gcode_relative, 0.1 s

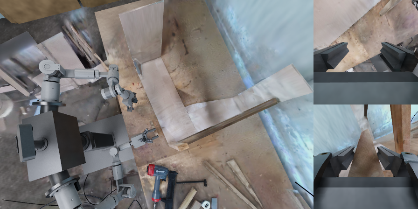R 526 -103 148, 99 9 -4, 7 -92 -39, 53. L 428 156 255, 9 -4 -99, -49 -87 -1, 73. Camera 514 -156 1404, 7 22 -97, 95 -30 0

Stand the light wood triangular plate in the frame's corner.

T1 G91 G1 X2.0 Y-1.4 Z0.6 A-0.2 B-0.4 C-0.3 S12.0
T2 G91 G1 X0.0 Y0.0 Z0.0 A0.0 B0.0 C0.0 S74.2
